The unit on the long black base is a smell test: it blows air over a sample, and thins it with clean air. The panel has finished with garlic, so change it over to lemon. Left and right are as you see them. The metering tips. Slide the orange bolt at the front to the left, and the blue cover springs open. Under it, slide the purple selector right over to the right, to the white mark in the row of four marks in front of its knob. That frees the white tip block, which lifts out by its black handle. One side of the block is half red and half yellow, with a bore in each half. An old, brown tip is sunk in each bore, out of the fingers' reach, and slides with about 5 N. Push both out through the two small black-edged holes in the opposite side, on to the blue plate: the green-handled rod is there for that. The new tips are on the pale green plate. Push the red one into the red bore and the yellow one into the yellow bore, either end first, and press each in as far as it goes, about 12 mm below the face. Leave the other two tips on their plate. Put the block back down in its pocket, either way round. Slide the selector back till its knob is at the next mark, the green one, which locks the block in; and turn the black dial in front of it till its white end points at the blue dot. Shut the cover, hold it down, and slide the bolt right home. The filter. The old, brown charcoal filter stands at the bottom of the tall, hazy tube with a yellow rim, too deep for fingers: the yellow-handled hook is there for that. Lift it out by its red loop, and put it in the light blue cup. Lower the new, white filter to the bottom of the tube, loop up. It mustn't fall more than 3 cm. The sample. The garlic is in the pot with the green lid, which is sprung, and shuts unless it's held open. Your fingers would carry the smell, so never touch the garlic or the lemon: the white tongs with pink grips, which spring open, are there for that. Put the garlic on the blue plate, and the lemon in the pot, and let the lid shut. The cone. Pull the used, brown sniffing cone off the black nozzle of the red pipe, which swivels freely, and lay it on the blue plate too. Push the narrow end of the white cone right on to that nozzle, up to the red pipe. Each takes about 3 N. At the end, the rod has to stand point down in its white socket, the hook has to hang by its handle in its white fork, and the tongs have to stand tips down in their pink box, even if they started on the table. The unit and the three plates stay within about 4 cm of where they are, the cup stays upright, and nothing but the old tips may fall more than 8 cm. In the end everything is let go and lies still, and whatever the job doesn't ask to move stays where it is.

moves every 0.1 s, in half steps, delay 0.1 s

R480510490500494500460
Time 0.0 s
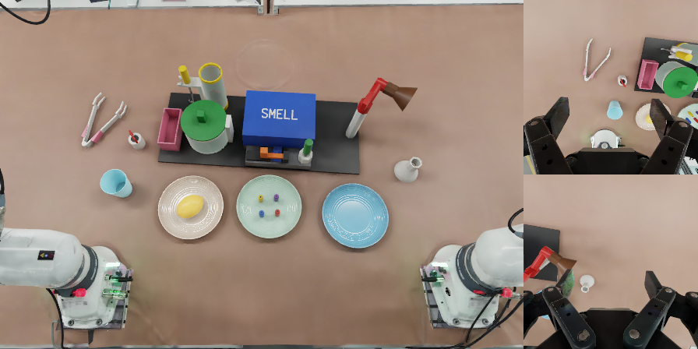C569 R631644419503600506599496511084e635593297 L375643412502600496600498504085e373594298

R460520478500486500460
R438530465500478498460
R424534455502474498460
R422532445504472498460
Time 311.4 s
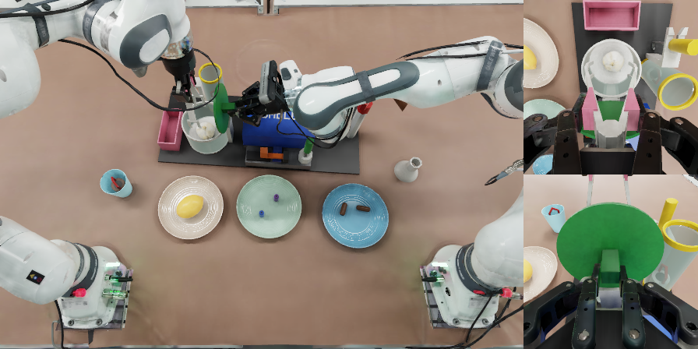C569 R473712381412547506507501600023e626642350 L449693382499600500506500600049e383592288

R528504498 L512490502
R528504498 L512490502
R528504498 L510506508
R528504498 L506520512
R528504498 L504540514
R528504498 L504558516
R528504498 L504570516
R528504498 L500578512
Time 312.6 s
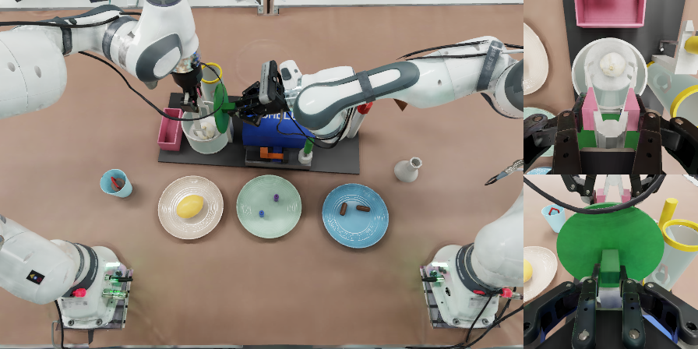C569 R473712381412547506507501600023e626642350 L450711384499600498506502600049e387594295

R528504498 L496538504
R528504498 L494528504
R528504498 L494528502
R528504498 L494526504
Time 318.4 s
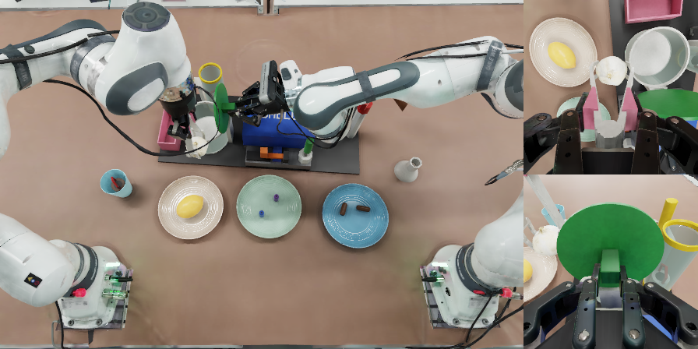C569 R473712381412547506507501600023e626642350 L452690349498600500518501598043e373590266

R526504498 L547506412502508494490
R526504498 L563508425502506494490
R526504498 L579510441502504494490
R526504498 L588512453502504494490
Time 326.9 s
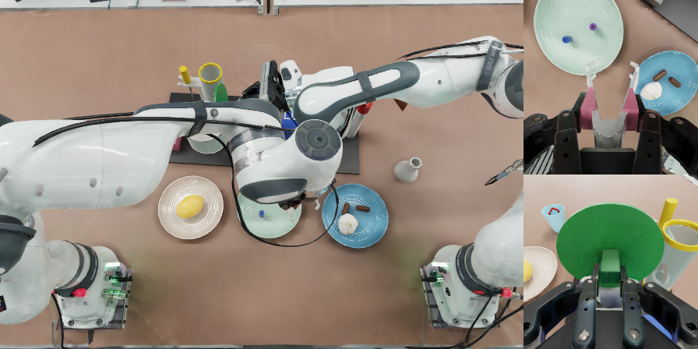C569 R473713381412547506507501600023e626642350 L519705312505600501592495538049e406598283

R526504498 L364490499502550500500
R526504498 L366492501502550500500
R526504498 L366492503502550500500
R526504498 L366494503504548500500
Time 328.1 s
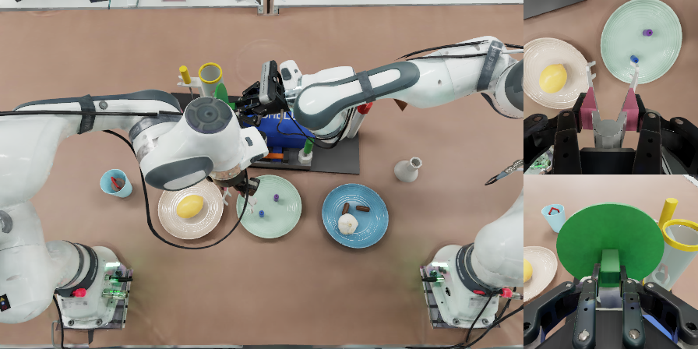C569 R473713381412547506507501600023e626642350 L473703318502600497591497459049e371590273

R526504498 L364494497504550504500e387512441
R526504498 L364494499504550504500
R526504498 L366496499506548504500
R526504498 L392498499506534502500
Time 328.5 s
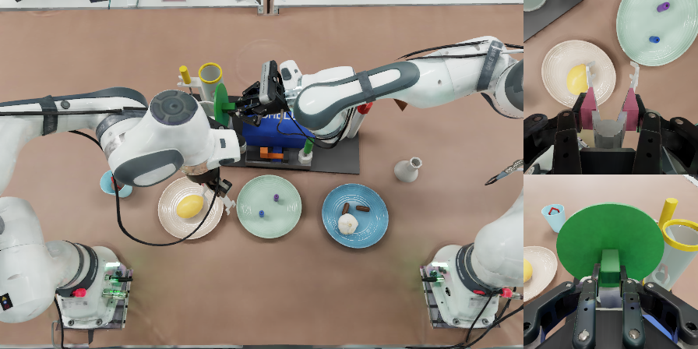C569 R473713381412547506507501600023e626642350 L460702318501600495579496438049e361591269

R526504498 L398500501508530502500
R526504498 L406502503508528504500
R526504498 L410504503508528506500
R526504498 L416504503508524504500
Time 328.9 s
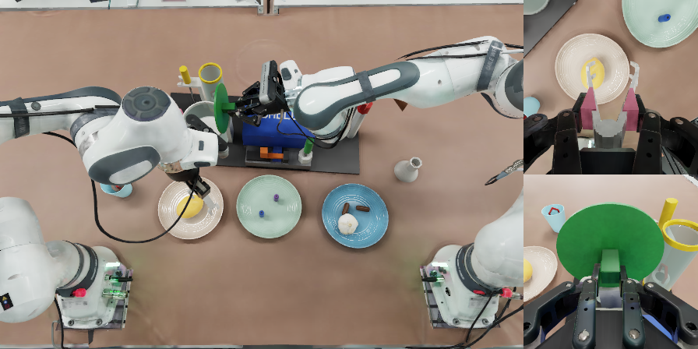C569 R473713381412547506507501600023e626642350 L451702319501600495569496428049e353593267

R526504498 L428510503508518504500
R526504498 L438516501510514504500
R526504498 L446520502510510504500
R526504498 L452522502510508504500
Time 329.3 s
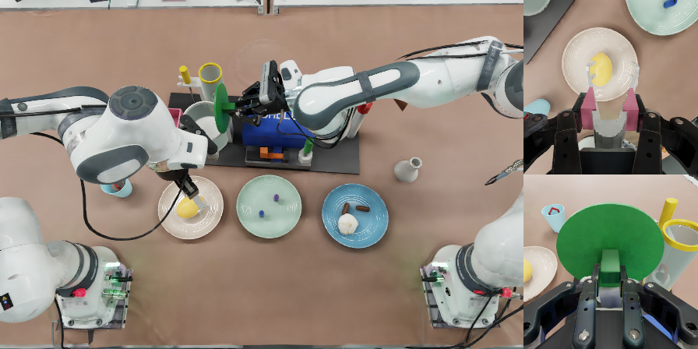C569 R473713381412547506507501600023e626642350 L447703319500600495565496424049e350594266

R526504498 L456524504510508504500
R526504498 L458524506510508502500
R526504498 L460522506510506502500
R526504498 L464516506510504502500
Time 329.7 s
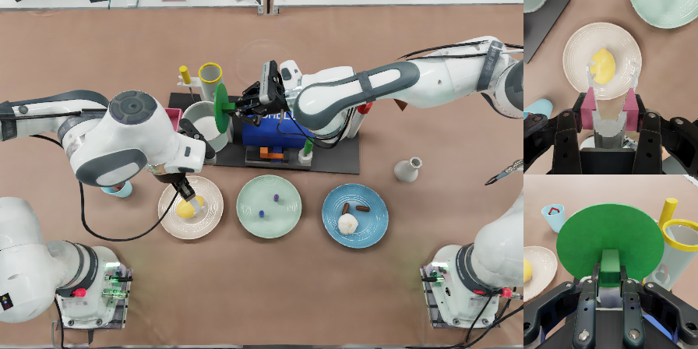C569 R473713381412547506507501600023e626642350 L445706319499600495563497422049e350594266

R526504498 L466510506510504502500
R526504498 L468508508510504500500
R526504498 L470506508510504500500
R526504498 L470506508510502500500
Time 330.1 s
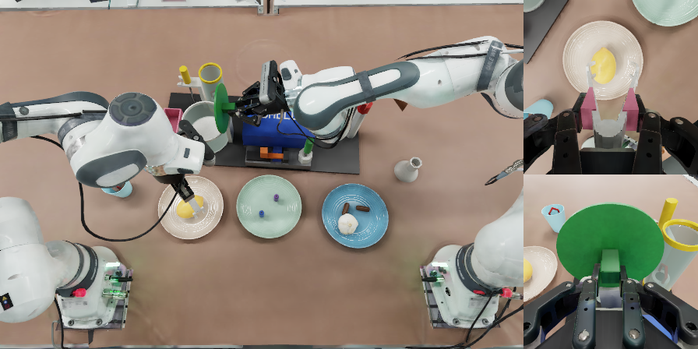C569 R473713381412547506507501600023e626642350 L445706319499600495562496422049e350594266

R526504498 L470506506510502502500
R526504498 L470506506510502502500
R526504498 L468506506510502502500
R526504498 L470506506510502502500
R526504498 L470506506510502502500
R526504498 L470506506510502502500
R526504498 L470506506510502502500
R526504498 L470506506510502502500
R526504498 L474504502508500500500
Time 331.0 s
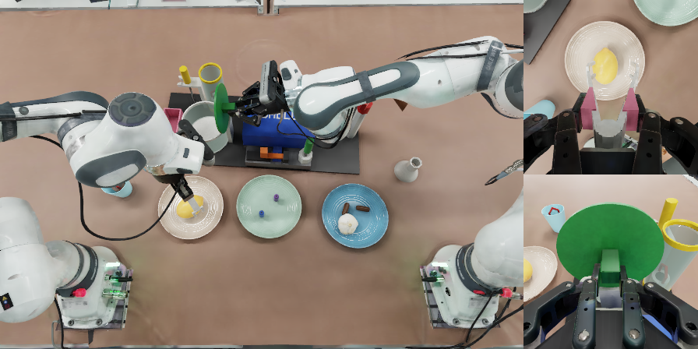C569 R473713381412547506507501600023e626642350 L444707320498600497561498421049e349594265

R526504498 L480502498
R526504498 L488498498
R526504498 L494498498
R526504498
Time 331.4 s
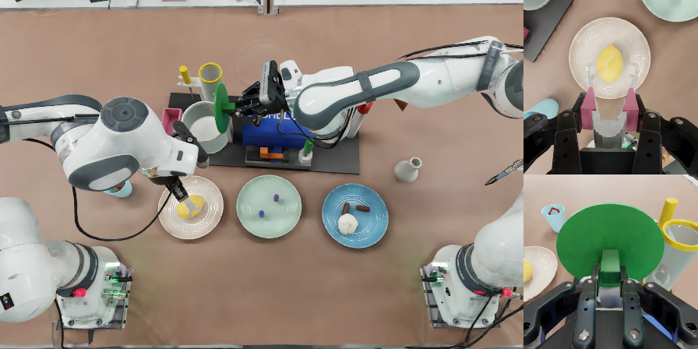C569 R473713381412547506507501600023e626642350 L441707319499600498561499421049e346595264

R526504498
R526504498
R526504498
R526504498 L496510502
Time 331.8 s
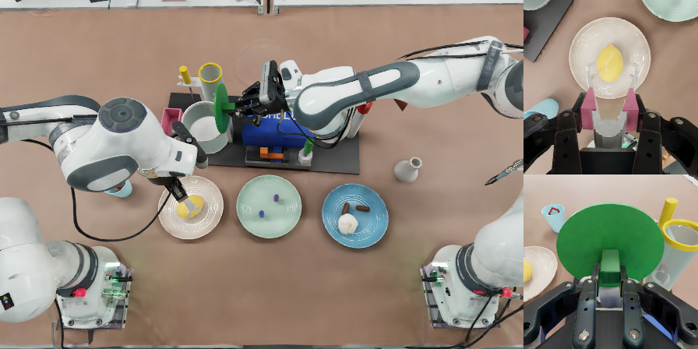C569 R473713381412547506507501600023e626642350 L441707319499600499561500421049e346595263

R526504498 L492522502
R526504498 L492534500
R526504498 L494544500
R526504498 L496550500
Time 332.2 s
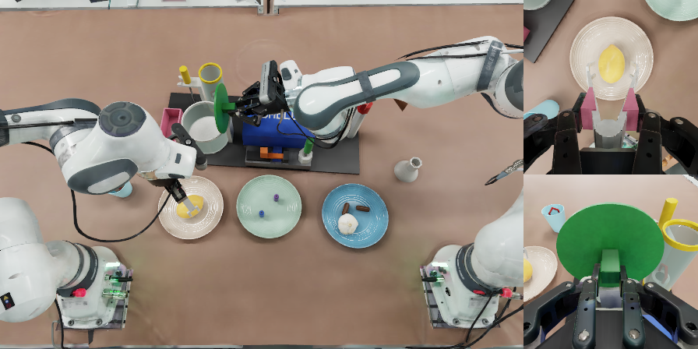C569 R473713381412547506507501600023e626642350 L440710319500600500561500421049e346595263

R526504498 L498552502
R526504498 L502542504
R526504498 L504542506
R526504498 L504540508
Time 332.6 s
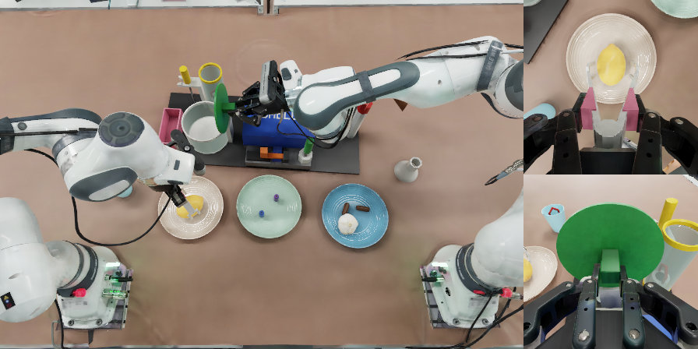C569 R473713381412547506507501600023e626642350 L439715319501600500561500421049e347595263

R526504498 L504540508
R526504498 L504534508
R526504498 L504532508
R526504498 L504530508
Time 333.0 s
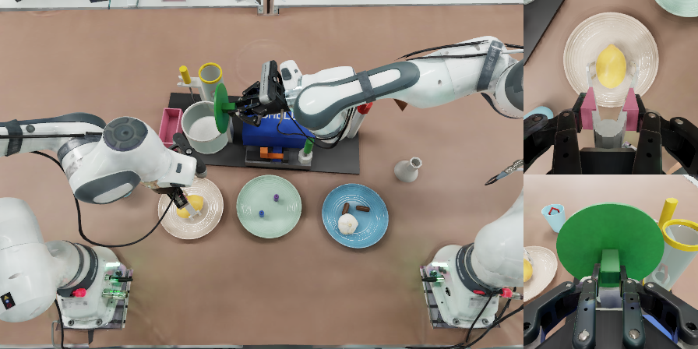C569 R473713381412547506507501600023e626642350 L439719319501600500561500421049e350594265

R526504498 L504532508
R526504498 L502534508
R526504498 L502530508
R526504498 L502524508
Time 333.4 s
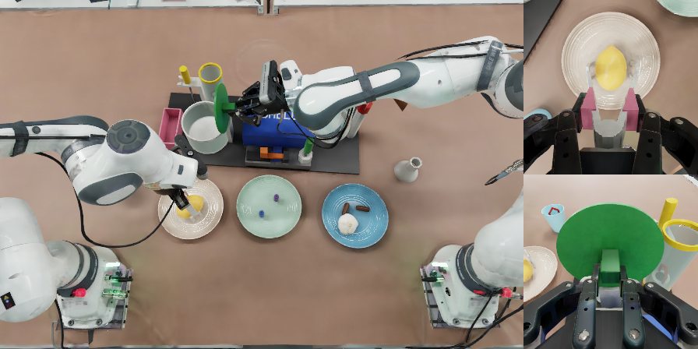C569 R473713381412547506507501600023e626642350 L440722318501600500561500421049e352593266

R526504498 L502520508
R526504498 L502516508
R526504498 L502514508
R526504498 L502514508
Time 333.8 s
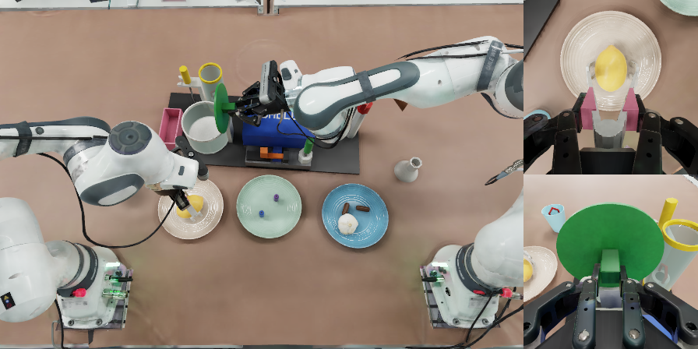C569 R473713381412547506507501600023e626642350 L440722319500600500561500421049e353593267

R526504498 L502514508
R526504498 L502512508
R526504498 L504508506
R526504498 L506502504
R526504498 L508496504
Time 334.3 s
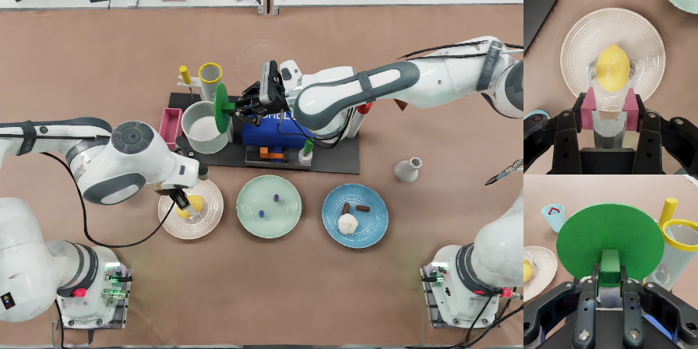C569 R473713381412547506507501600023e626642350 L439725319499600499562500421049e355592268

R526504498 L510492504
R526504498 L508492504
R526504498 L506496500
R526504498
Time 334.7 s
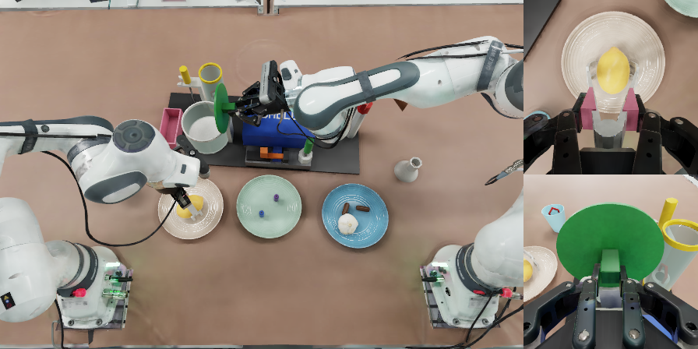C569 R473713381412547506507501600023e626642350 L440724320500600500562500421049e355592268

R526504498
R526504498
R526504498
R526504498
R526504498
R526504498
R526504498
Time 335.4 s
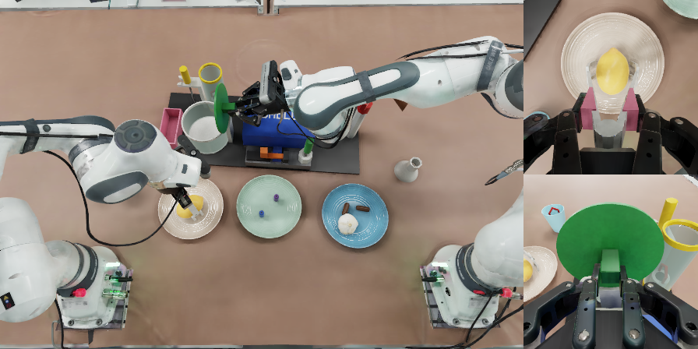C569 R473713381412547506507501600023e626642350 L440724320499600500562500421049e356592268

R526504498
R526504498
R526504498
R526504498
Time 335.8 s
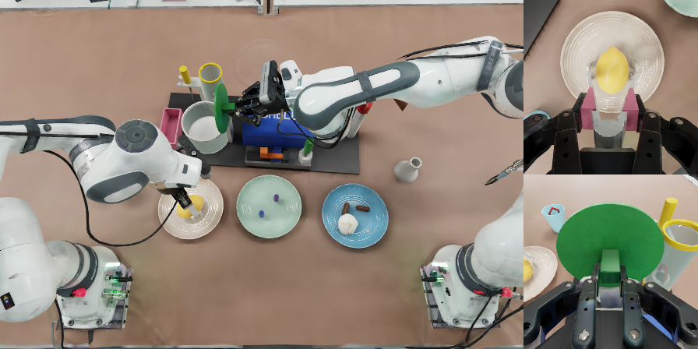C569 R473713381412547506507501600023e626642350 L440724320499600499562500421049e356592269

R526504498 L498500500500500500460
R526504498 L498498500500500500460
R526504498 L500498500500500500460
R526504498 L500500500500500500460
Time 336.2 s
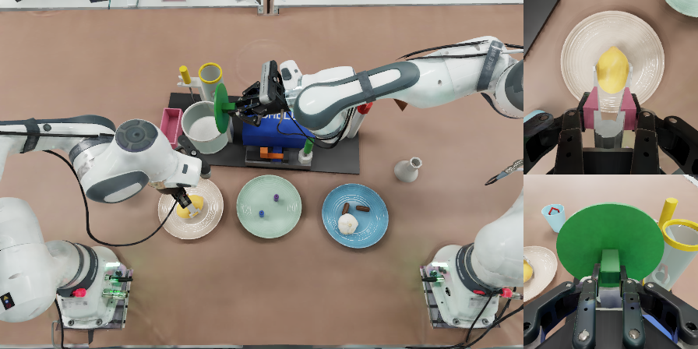C569 R473713381412547506507501600023e626642350 L440724320499600499562500421041e356592269

R526504498 L500500500500500500460
R526504498 L500500500500500500460
R526504498
R526504498
R526504498
R526504498
R526504498
R526504498
R526504498 L500478500
R526504498 L500458500
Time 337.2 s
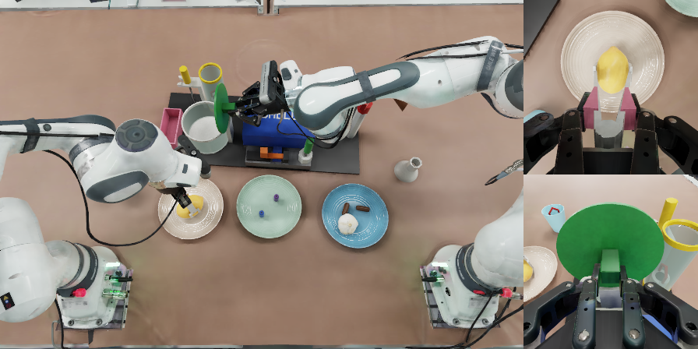C569 R473713381412547506507501600023e626642350 L440724320498600499562500421041e356592268

R526504498 L500440500
R526504498 L500428498
R526504498 L500440494
R526504498 L498456492502502494490
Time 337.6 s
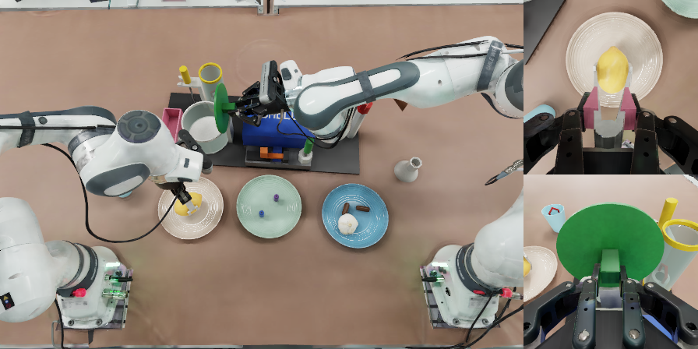C569 R473713381412547506507501600023e626642350 L440717321496600498562501422041e354592268

R526504498 L496474490502502494490
R526504498 L494486490
R526504498 L494490490
R526504498 L494492490
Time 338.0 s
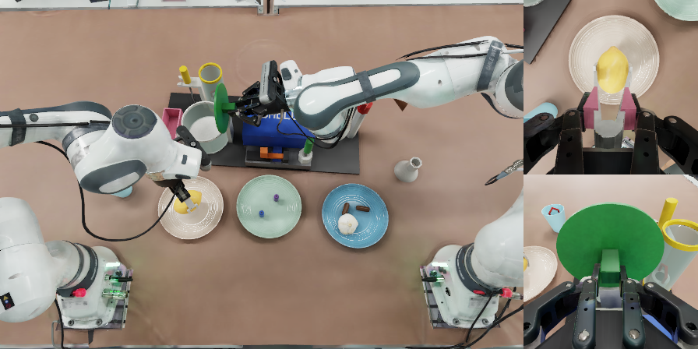C569 R473713381412547506507501600023e626642350 L441715321497600498562501422041e351593266

R526504498 L494492490
R526504498 L494492490
R526504498 L494492490
R526504498 L494492490
R526504498 L494492490
R526504498 L494494490
R526504498 L494498490
R526504498 L496500494
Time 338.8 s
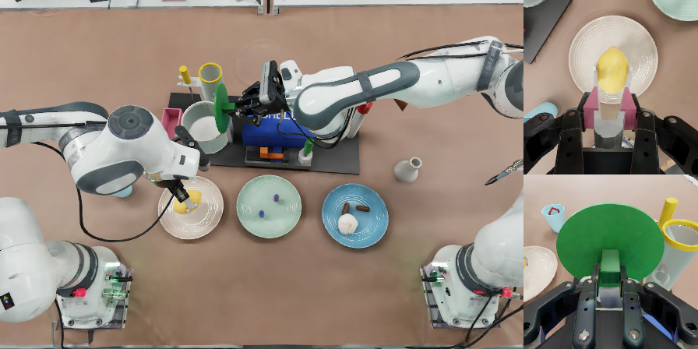C569 R473713381412547506507501600023e626642350 L440714320498600499562500421041e350594265

R526504498
R526504498
R526504498
R526504498 L502504502
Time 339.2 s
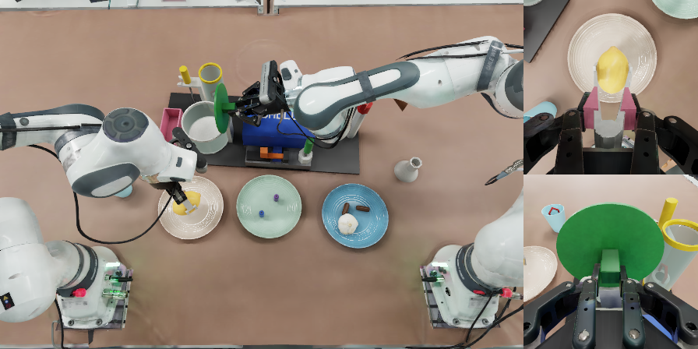C569 R473713381412547506507501600023e626642350 L440713319499600499562500421041e348595264

R526504498 L502504502
R526504498 L502504502
R526504498 L502504502
R526504498 L502504502
R526504498 L502504502
R526504498 L502504502
R526504498 L502502502
R526504498 L502476510500492500490
R526504498 L504448518500486500490
R526504498 L504444526500470500490
R526504498 L508444532500456500490
R526504498 L510454532500446500490
R526504498 L510464528498442500490
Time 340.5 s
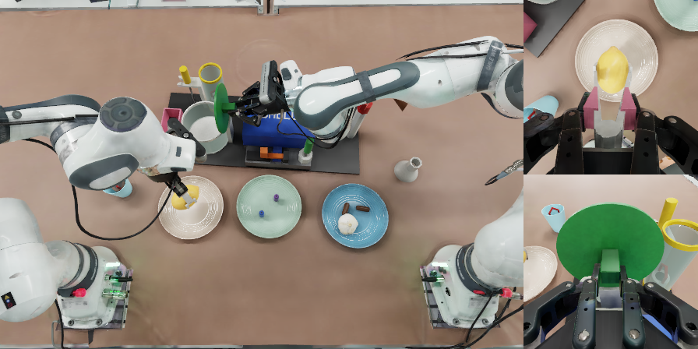C569 R473713381412547506507501600023e626642350 L440707324499600500575501434041e348595262

R526504498 L510470526498442500490
R526504498 L512472528498442500490
R526504498 L514474530498440500490
R526504498 L514476530496440500490
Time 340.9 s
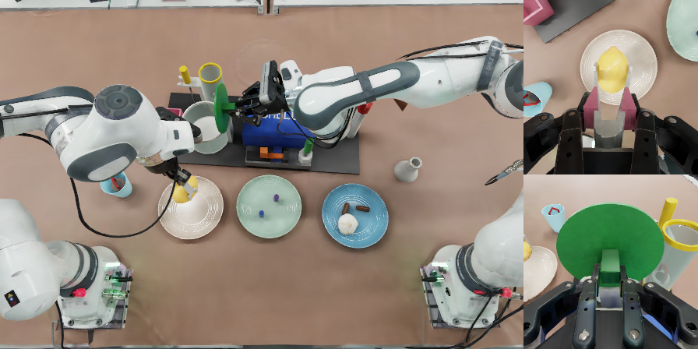C569 R473713381412547506507501600023e626642350 L440704327500600501589501454041e349595261

R526504498 L516478532496440500490
R526504498 L516480532496440502490
R526504498 L518480534496440502490
R526504498 L520480534496440502490
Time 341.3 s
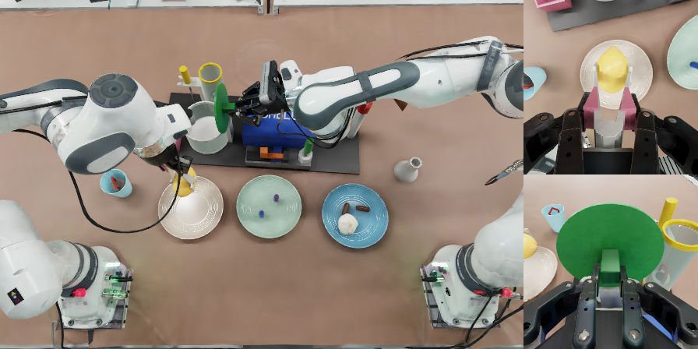C569 R473713381412547506507501600023e626642350 L440701331500600501598500481041e351594259

R526504498 L520480534494440502490
R526504498 L520482534494442502490
R526504498 L520482536494442502490
R526504498 L520482536496440502490
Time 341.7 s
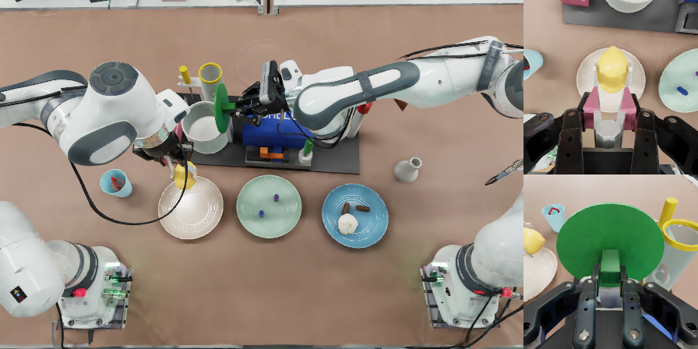C569 R473713381412547506507501600023e626642350 L441698336500600502599499512041e355593259

R526504498 L520482536496440502490
R526504498 L520480534494440500490
R526504498 L520480534494440500490
R526504498 L520480536494440500490
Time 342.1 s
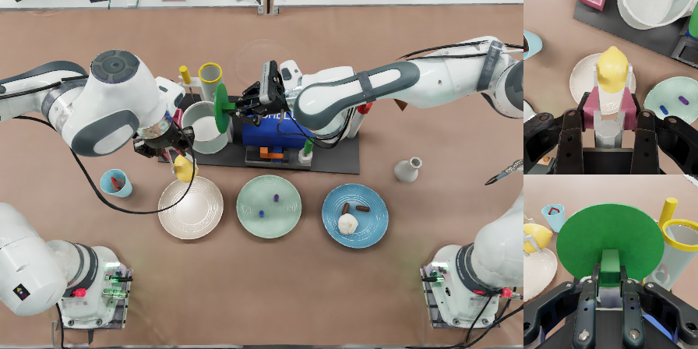C569 R473713381412547506507501600023e626642350 L442696340500600502592499539041e358593259

R526504498 L520482536494440500490
R526504498 L522482536494442500490e550490516
R526504498 L522482534494442500490e550490518
R526504498 L520482536494442502490
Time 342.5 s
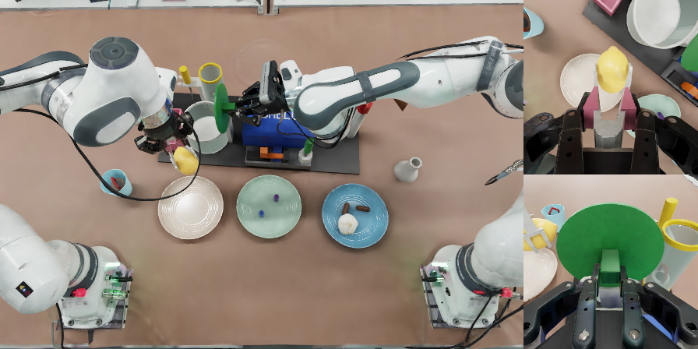C569 R473713381412547506507501600023e626642350 L442693344501600502580498560041e361592259

R526504498 L522482540494442500490
R526504498 L524482542494442500490
R526504498 L526486552494442500490
R526504498 L525488560494444500490
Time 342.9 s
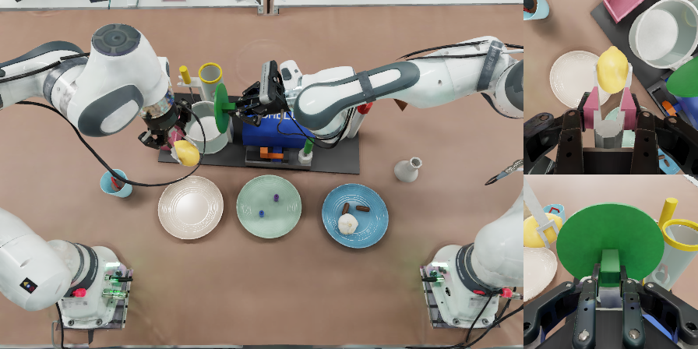C569 R473713381412547506507501600023e626642350 L443690349500600503558498581041e366591261

R526504498 L527492572494446500490
R526504498 L529494580494450500490
R526504498 L531498586494454500490
R526504498 L531500590494458500490
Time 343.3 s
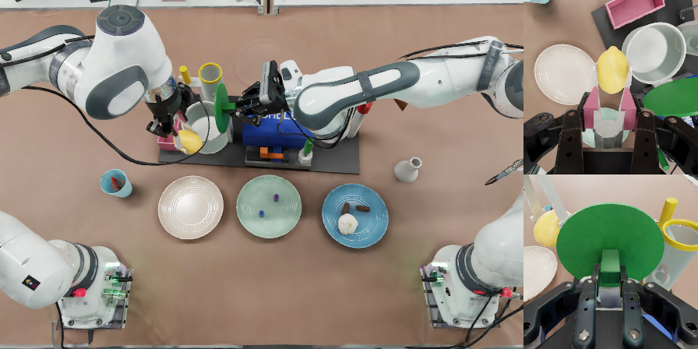C569 R473713381412547506507501600023e626642350 L445689358501600503540497592041e370591266

R526504498 L529502592494462502490
R526504498 L529504592494464502490
R526504498 L527504592496464502490
R526504498 L523504586496468504490
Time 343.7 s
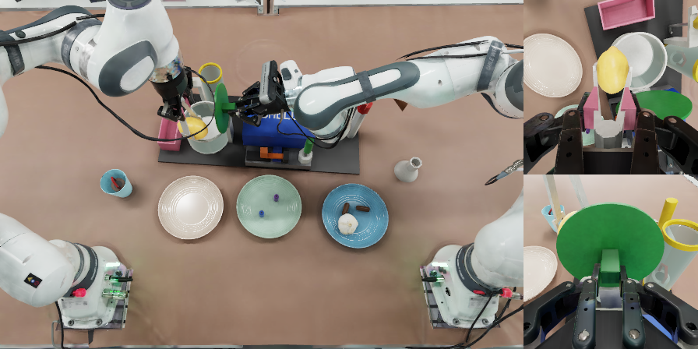C569 R473713381412547506507501600023e626642350 L448689370502600501522498598041e377590275

R526504498 L517502572496474504490
R526504498 L513506564498478504490
R526504498 L510510556498480504490
R526504498 L508512550498482506490
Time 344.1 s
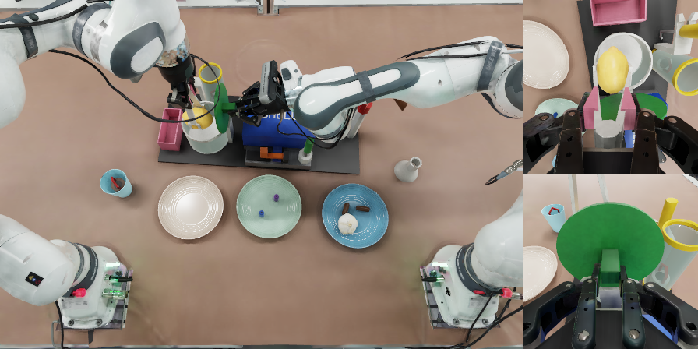C569 R473713381412547506507501600023e626642350 L450690376502600500514499599041e380591281

R526504498 L506512546500484506490
R526504498 L504510538500488506490
R526504498 L504512532500490504490
R526504498 L502516528500492504490
